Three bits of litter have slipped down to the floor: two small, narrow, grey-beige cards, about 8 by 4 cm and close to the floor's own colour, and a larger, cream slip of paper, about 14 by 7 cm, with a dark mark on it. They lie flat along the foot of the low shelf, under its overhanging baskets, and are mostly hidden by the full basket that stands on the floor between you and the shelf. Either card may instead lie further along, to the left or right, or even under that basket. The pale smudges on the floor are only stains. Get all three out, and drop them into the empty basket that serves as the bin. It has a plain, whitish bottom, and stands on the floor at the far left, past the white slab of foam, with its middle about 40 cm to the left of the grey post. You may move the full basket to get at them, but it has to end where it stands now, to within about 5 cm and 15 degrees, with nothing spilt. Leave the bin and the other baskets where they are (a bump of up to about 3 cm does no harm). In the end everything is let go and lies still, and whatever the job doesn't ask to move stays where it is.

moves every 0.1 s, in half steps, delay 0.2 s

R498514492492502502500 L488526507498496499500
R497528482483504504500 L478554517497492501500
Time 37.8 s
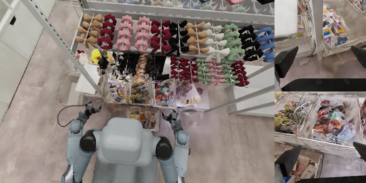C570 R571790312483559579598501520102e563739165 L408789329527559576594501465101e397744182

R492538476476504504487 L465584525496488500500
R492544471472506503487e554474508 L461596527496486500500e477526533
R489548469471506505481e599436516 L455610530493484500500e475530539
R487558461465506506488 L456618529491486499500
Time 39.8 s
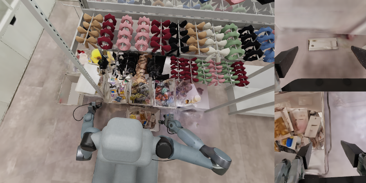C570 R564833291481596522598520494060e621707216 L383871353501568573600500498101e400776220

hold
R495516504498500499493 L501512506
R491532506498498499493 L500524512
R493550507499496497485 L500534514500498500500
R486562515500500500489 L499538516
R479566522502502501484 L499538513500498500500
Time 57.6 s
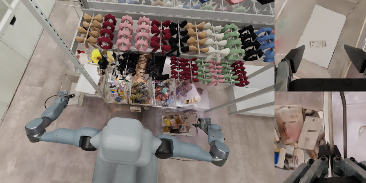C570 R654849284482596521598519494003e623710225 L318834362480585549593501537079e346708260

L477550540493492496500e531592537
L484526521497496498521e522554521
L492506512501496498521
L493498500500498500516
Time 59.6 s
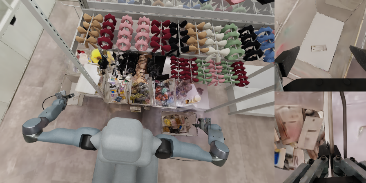C570 R654849284482596521598519494003e623710225 L320827358481580557595500532093e346697259

L602518397500522500486
L607524414500520500492
L619534441498518499500e500512512
L622542454498516499500e494534506
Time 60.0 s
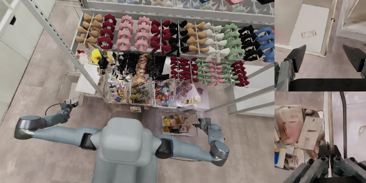C570 R654849284482596521598519494003e623710225 L339827338489578561599501517073e348683263

L631548470499516497500
L632550473498516496500
L628546478499516497500
L628546478501516498500
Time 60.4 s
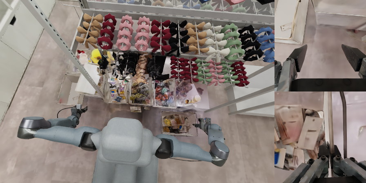C570 R654849284482596521598519494003e623710225 L363836329496579561600501504070e347690262

L630546479499516497500
L630544486500518496500
L629538499504522498500
L627536503504524498500
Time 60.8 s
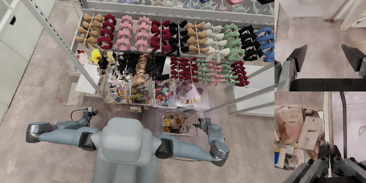C570 R654849284482596521598519494003e623710225 L389846325505579561600501491070e346707256

L627536505504524498500
L626536507504526498500e531600463
L626536507504526498500e537600464
L621536508504524498500
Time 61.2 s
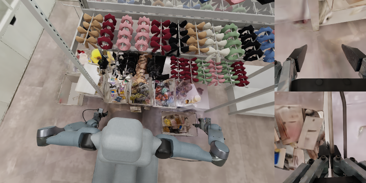C570 R654849284482596521598519494003e623710225 L416853325518577561596500472070e349727251

L623538508504526498500
L626534512504526498500
L625534509504526498500
L628530511504524498500e563582502
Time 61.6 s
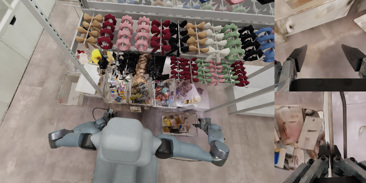C570 R654849284482596521598519494003e623710225 L442861325530575558589499454070e358746247

L627530510503522499507e569580504
L626526512501522498507
L623522512503518499510
L621518511503514499507
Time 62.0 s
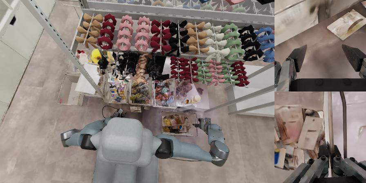C570 R654849284482596521598519494003e623710225 L469867326542574553579499439073e371762248

L621514504501510498510
L614512507502506501507e589556502
L613508506502500501510e596554490
L609508503499494497507
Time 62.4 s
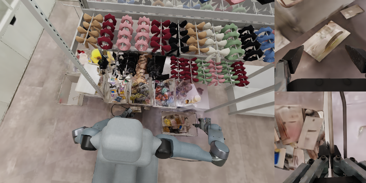C570 R654849284482596521598519494003e623710225 L494870328547573550573500432084e386774253

L598514503501486498509
L593514507506478499506
L586516503508470495507
L576524496508464495500
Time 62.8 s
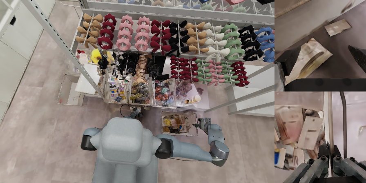C570 R654849284482596521598519494003e623710225 L516870329544571555578500437094e407783251

L555526495505468496500
L545522496504472498500
L516518501502484501500
L506512494e510500514
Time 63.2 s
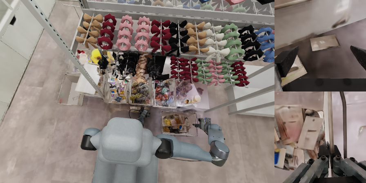C570 R654849284482596521598519494003e623710225 L531872330533566568590500457099e428787245

L491510499e490500515
L498500503
L500498504
L500500504
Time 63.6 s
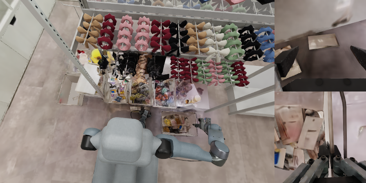C570 R654849284482596521598519494003e623710225 L532874329529566569592500461099e433788246

hold
hold
hold
hold
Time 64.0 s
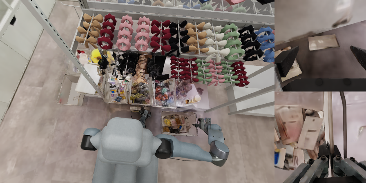C570 R654849284482596521598519494003e623710225 L532874330529566569592500461099e434788246

L501508506
L504516509500498500500
L506524516501496498500
L508528517501494498500e511498571
L504526519e510494585
L509520520
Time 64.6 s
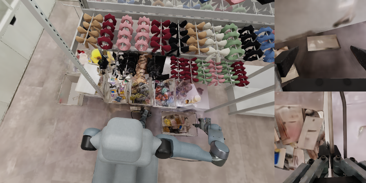C570 R654849284482596521598519494003e623710225 L533878332528566570593498464099e435787251

L505518515
L504516509e512482586
L506510506e510482577
L506506509505504503500
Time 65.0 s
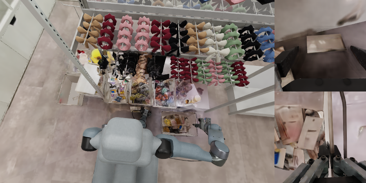C570 R654849284482596521598519494003e623710225 L534882334527566570594498465099e437786265

L502506501503500502462
L501504498501500503462
L499506494499498502470
L498512489498498503486
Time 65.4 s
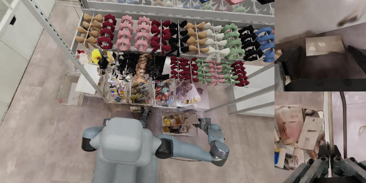C570 R654849284482596521598519494003e623710225 L535882336528564571593499464084e438784274

L498512489498498503486
L498512489498498503486
L498512489
L498512489
L498512489
L498512489
L498512489
L498512489
L498512489
L498512489
L490500479496500502490
L483488470
L472474466497506501490
L469462466497512501490
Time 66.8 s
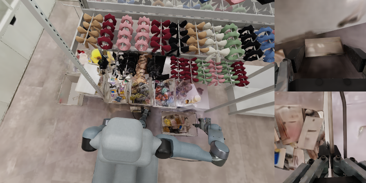C570 R654849284482596521598519494003e623710225 L533882335527565571593500464076e435784274

L449460472494522501490
L442456479493530500490
L417460492493534503490
L407464493493534503490e362446516
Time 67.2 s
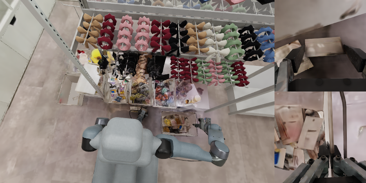C570 R654849284482596521598519494003e623710225 L523877329534568565589500454076e418781277

L391472497494526501490e366442498
L381476497496518500490
L373480495497510501490
L370480500
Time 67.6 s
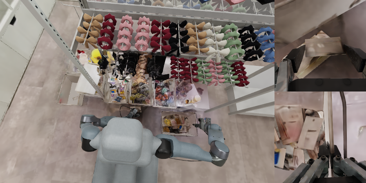C570 R654849284482596521598519494003e623710225 L502872328545572554577500436076e391770280

L370478495497496501490e409438453
L367476493496488502490e417438444
L369470490494478501490
L371466486496474500490
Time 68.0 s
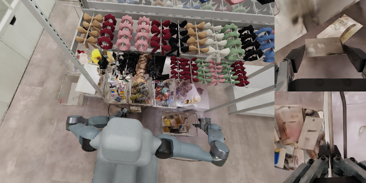C570 R654849284482596521598519494003e623710225 L474868329544573553577500436076e371757275

L372462489497472501490
L370464488494472501490e447430449
L371462494494470501490e452430453
L371462498497468501490
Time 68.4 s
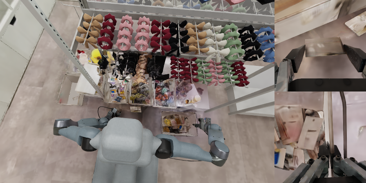C570 R654849284482596521598519494003e623710225 L446862327532575558588499452076e358742267

L371460501497468501490
L370460500494468501490
L369458504496468502490
L374460505497468501490
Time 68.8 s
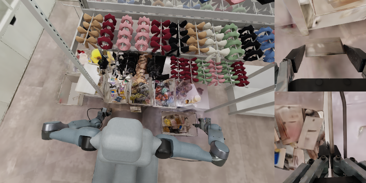C570 R654849284482596521598519494003e623710225 L418854327518577561597498474076e350727260

L373462509497472501490
L373460513499476502490
L369460523499478502490
L368462525499480502490
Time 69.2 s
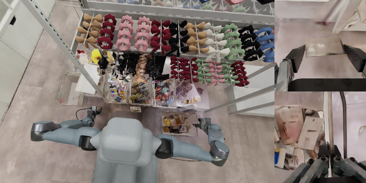C570 R654849284482596521598519494003e623710225 L392846329504578562600498496076e346710259

L364460531501480503490
L364458534501480503490
L367462541501482503490
L369464549501482503490
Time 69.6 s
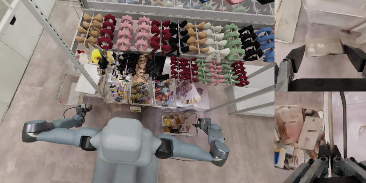C570 R654849284482596521598519494003e623710225 L365839333494579561599498512076e346697258

L375470562499482502490e502482511
L376474575497482501490e501502510
L382484584494484501490
L385490590494482501490
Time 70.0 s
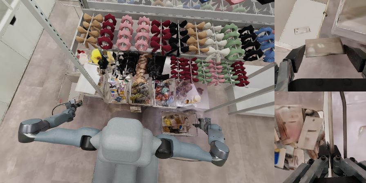C570 R654849284482596521598519494003e623710225 L341833343487580558597498525076e346692258

L401498598497482498490
L409508594497484498490
L429532578494486498490
L444544569494488498490
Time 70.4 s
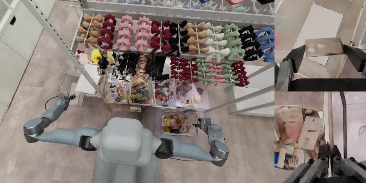C570 R654849284482596521598519494003e623710225 L321833359482584551594499535076e346704259

L465550551493492496490
L474546540493492496490
L482524521497494498522
L493508507500498500522
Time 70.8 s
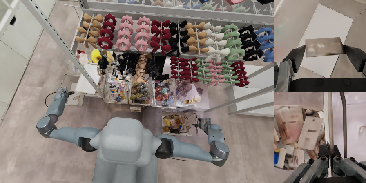C570 R654849284482596521598519494003e623710225 L313843371481587545592500540076e350725265

L494500498502500501518
L498502499500500500506
L500504496
hold
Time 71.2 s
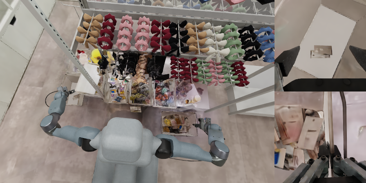C570 R654849284482596521598519494003e623710225 L311845373480587545591499541096e352729268

hold
hold
hold
hold
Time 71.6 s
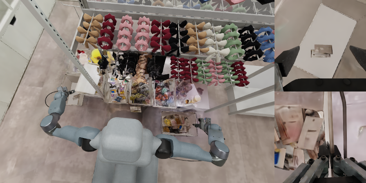C570 R654849284482596521598519494003e623710225 L311845372480588544591499542097e351727267

hold
L508474484503502502500
L515448469508504505500
L530432446510510506500
L552438429510514504500
L569454407505518503481
L581472393503522502481
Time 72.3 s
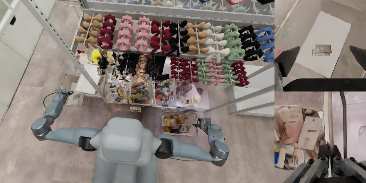C570 R654849284482596521598519494003e623710225 L313833366478583552592499539097e347712261

L592492383502524501467
L592502378502522501478
L604514393500518500476
L608522410498516499486
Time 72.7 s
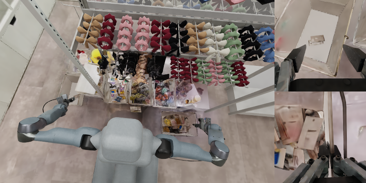C570 R654849284482596521598519494003e623710225 L327825348484579560597501526069e346688260

L621532437499514497492e502504515
L621538452498512499500e496528510
L634546465499510497500
L634546472500508496500
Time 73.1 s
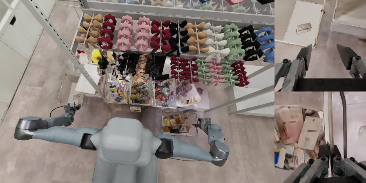C570 R654849284482596521598519494003e623710225 L348830333489578562599502515051e347684261

L634546476500508496500
L629544476499508497500
L632544480499506497500
L632540483499508497500
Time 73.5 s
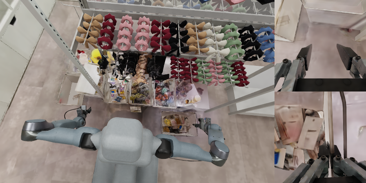C570 R654849284482596521598519494003e623710225 L373839328494578562600501508051e346698259

L636534492499508497500
L631532499499508497500
L635530504499510497500e532618461
L633528504498510499500e542620460
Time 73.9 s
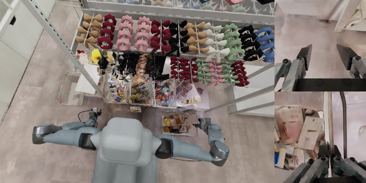C570 R654849284482596521598519494003e623710225 L399848325497578562600501502051e348719254

L629528502499508497500
L629528502499508497500
L627530505500508500500
L630530505500510500500
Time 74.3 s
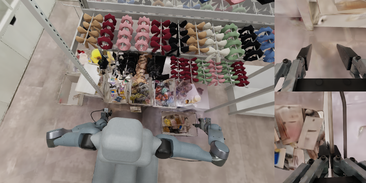C570 R654849284482596521598519494003e623710225 L427853325503579561600501495051e356743248

L628532504498508499500e585598486
L623534505498506499500e593592484
L610538506500500500500
L601542505502496501500
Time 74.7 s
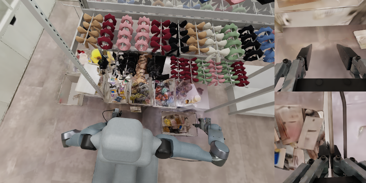C570 R654849284482596521598519494003e623710225 L453859326507579561599500488051e372763247

L589544505502490501500
L579546506502486501500
L561542506502486501500e591542487
L547536504502488501500e577530487
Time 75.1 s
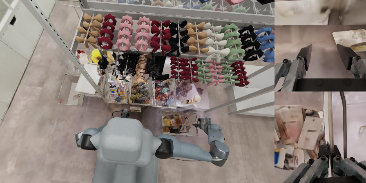C570 R654849284482596521598519494003e623710225 L474867327504578562600500493051e391777246

L519524500502492501500
L501512498
L494504501
L497502501
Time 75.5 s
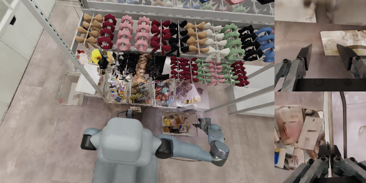C570 R654849284482596521598519494003e623710225 L483872327500577564600500499051e405783244

L497502501
hold
L498516506
L497530512
L496536517497498501500
L496534517
